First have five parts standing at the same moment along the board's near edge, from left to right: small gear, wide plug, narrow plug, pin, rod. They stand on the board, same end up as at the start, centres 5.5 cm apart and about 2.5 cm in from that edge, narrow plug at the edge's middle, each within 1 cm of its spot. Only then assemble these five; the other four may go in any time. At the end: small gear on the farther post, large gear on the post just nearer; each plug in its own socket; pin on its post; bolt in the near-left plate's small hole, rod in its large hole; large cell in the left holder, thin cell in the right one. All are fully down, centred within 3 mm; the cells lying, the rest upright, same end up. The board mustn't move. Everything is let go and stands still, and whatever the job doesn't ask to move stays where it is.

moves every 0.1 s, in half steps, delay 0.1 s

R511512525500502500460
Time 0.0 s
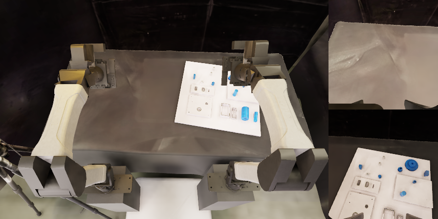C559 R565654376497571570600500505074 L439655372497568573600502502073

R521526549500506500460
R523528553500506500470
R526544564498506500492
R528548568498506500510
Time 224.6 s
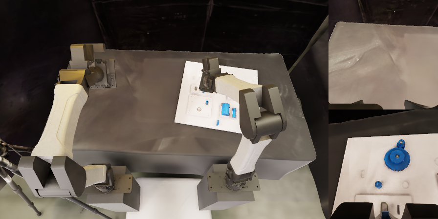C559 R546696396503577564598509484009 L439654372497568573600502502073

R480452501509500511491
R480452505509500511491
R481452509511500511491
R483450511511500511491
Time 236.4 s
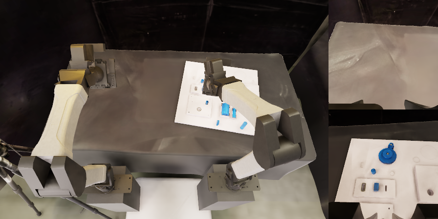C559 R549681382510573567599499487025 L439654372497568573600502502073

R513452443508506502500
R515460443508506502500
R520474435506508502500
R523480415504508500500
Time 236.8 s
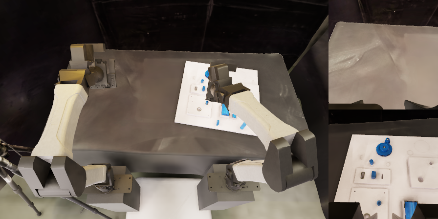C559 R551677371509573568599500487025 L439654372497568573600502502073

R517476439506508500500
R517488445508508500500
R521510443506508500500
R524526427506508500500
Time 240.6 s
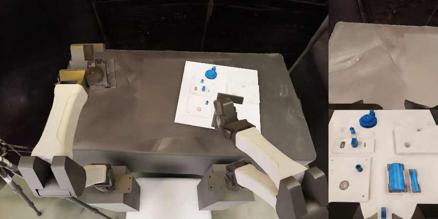C559 R558695352513571569598500482025 L439654372497568573600502502073

R498526506
R500524500494496500500
R500518498494496500500
R500514498
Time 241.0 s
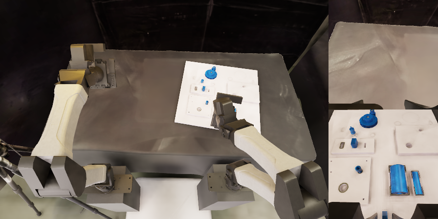C559 R558696354512571569598500482025 L439654372497568573600502502073

R500512498
R498512496
R500512494
R498510496
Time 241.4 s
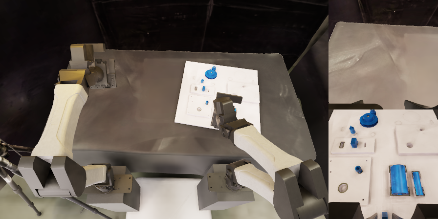C559 R558697354512571569598500483025 L439654372497568573600502502073

R500506496
hold
hold
hold
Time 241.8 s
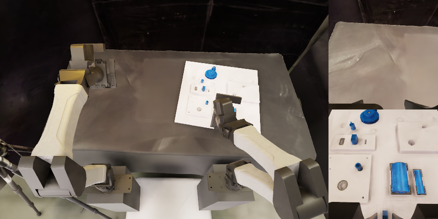C559 R558698353511572568599500484025 L439654372497568573600502502073

R500498500502500500475
R500498500502500500475
R500498500502500500487
R502498500502500500494
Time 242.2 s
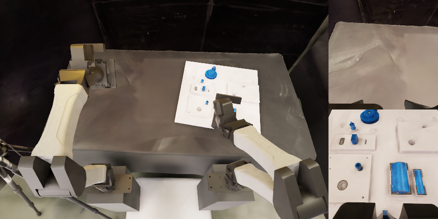C559 R558698353511572568599500484007 L439654372497568573600502502073

R500498500500500500494
R502498500500500500494
hold
hold
hold
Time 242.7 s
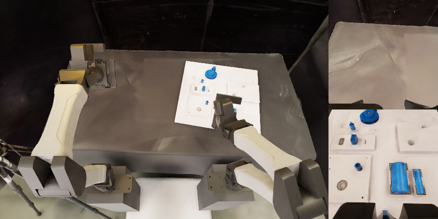C559 R558698353511572568599500484007 L439654372497568573600502502073

hold
R498488500
R498478500
R498464500
R498454502
R486440527498500498494
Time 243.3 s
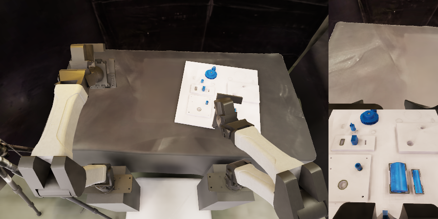C559 R558696353511572568599500484007 L439654372497568573600502502073

R475436547496500494494
R466448566492500492494
R464466572493502490494
R466482570491504487494
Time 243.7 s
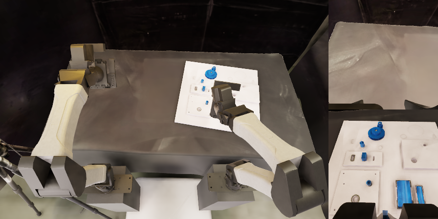C559 R554686362511572569599499485007 L439654372497568573600502502073

R479492547493504490494
R477492553495504490494
R475492559495504490494
R466494578495504490494
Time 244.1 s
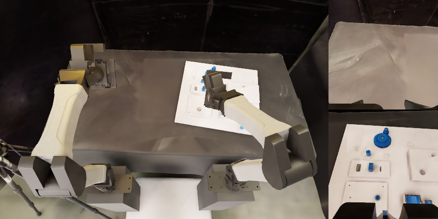C559 R550685371514574566599494486007 L439654372497568573600502502073

R473494559496504492494
R473500557496504492494
R473504559495504490494
R464508576495502488494
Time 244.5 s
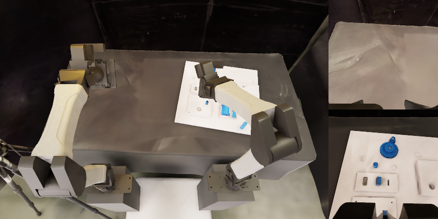C559 R545684382516575564599491486007 L439654372497568573600502502073

R471508556497502490494
R475514549497502490494
R477518545495502490494
R475522551494502492494
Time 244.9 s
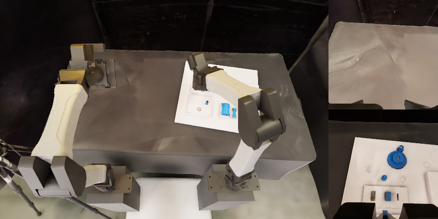C559 R540685392518575563598489486007 L439654372497568573600502502073

R475524545496502492494
R480520533496502492494
R485514521496502492494
R489518513496502494494
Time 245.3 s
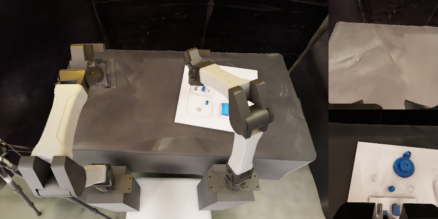C559 R537688400519576562598487486007 L439654372497568573600502502073

R494522504498502494494
R496528500496502494494
R496532502498502494494
R496536502498502494494
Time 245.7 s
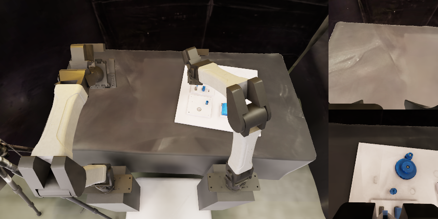C559 R537689401519576562598486486007 L439654372497568573600502502073

R496540502
R496536500
R496530500
R496524500
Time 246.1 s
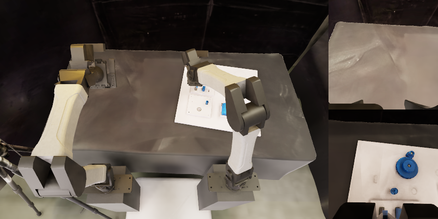C559 R537691401520576562598486486007 L439654372497568573600502502073

R496522500
R496522500
R496520498
R498514498
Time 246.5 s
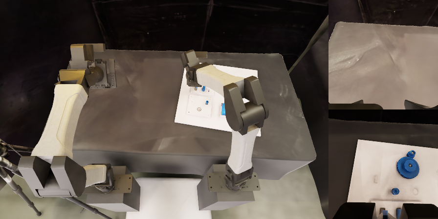C559 R536693401521576562598485486007 L439654372497568573600502502073

R500504500
hold
hold
hold
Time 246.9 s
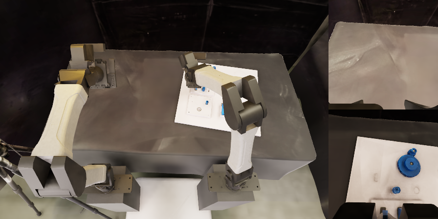C559 R536694401522576561598483486007 L439654372497568573600502502073

hold
R500504500
R500510498498500500494
R500512498
R502516496496500498494
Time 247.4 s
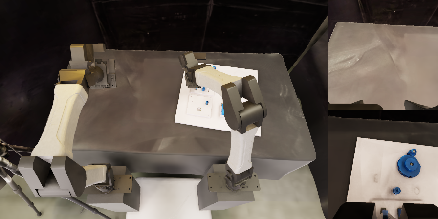C559 R536694401522576562598484485007 L439654372497568573600502502073

R502516496
R502516496494500498494
R502514496
R502514496
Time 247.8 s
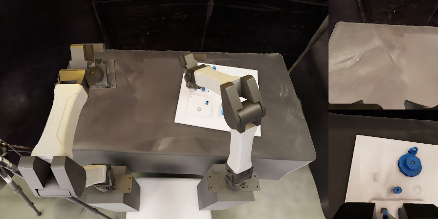C559 R536696401523576561597483485007 L439654372497568573600502502073

R502516496
R502518494494500498494
R502520492492498498494
R503524490492498498494
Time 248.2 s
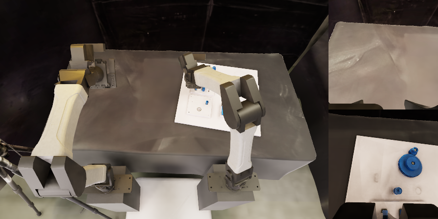C559 R536696401523576561597483485007 L439654372497568573600502502073

R500500500500500500494
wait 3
R498502498
R496504496
R492504496498498500494
R490506495
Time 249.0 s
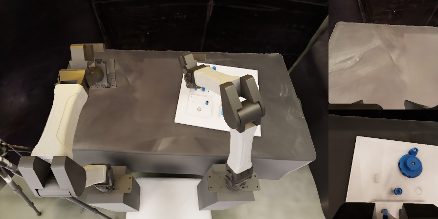C559 R536696401523576561597483485007 L439654372497568573600502502073

R490508495
R492510498
R492512498
R492514498496496500494
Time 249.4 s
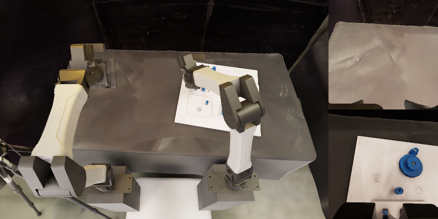C559 R536696401523575562597482485007 L439654372497568573600502502073

R494516498498496504494
R496520498500498508494
R500520498505498516494
R502518496509498523494
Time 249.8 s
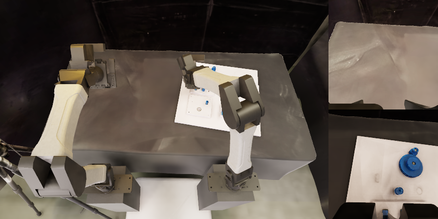C559 R536697401524574563597483484007 L439654372497568573600502502073

R502508496510496529494
R504506494510496533494
R504504496507496526494
R502502496503496516494
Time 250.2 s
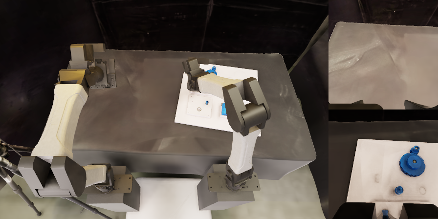C559 R536698401515572568599495484007 L439654372497568573600502502073

R502502494498496508494
R502502494498498506494
R502502494498498506494
R502502494498498506494
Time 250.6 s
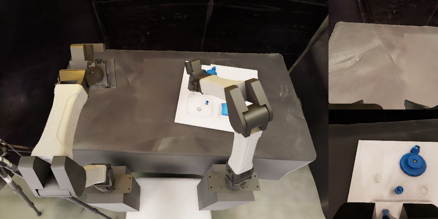C559 R536699401513571569599498484007 L439654372497568573600502502073

R502502496
R502502494
R502502494
R502502494
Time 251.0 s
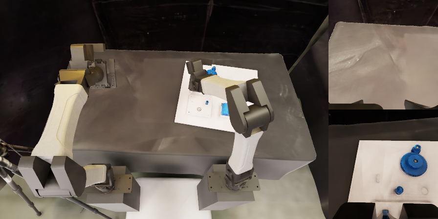C559 R536699401510572569599500485007 L439654372497568573600502502073

R502502494
R502502494
R502502494
R502502494498500498517
R502502494498500498517
R502502496498500498516
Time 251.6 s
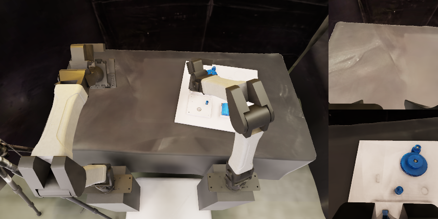C559 R536699401509572569599502485016 L439654372497568573600502502073

R506502494
R506502496
R504502496
R504502496
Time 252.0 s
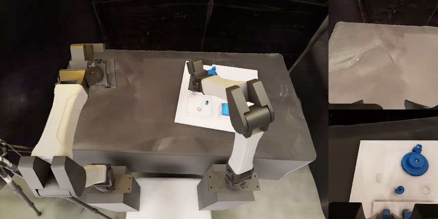C559 R536699401509572569599502485023 L439654372497568573600502502073

R504502496
R502490496
R502476496
R502460496
R498446502
R493430512
R487414523512498505500
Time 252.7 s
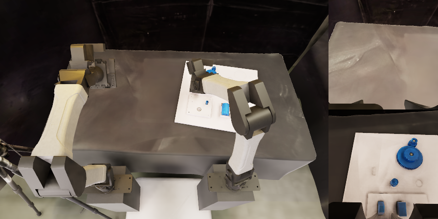C559 R538698397512576564599497485023 L439654372497568573600502502073

R497394518516500505510
R507378510520502507510
R527372483520504507506
R544372464520506507500
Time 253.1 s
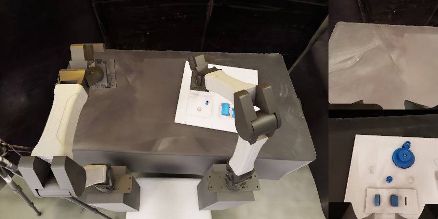C559 R540689393513577562599496485034 L439654372497568573600502502073

R551394455518506507500
R551426447514506505500
R547454449508504502500
R545468450506502502500
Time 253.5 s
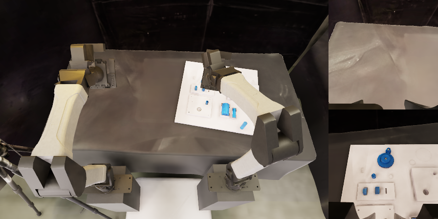C559 R549674383515574566598498480032 L439654372497568573600502502073

R545468452508502504500
R543464454512502507500
R541466454514500507500
R539470456514498507500
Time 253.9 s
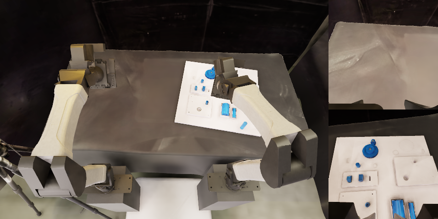C559 R559672371519575563597496476032 L439654372497568573600502502073

R539476456512498507500
R539484456512498507500
R538492458512498505500
R539496456512496505500
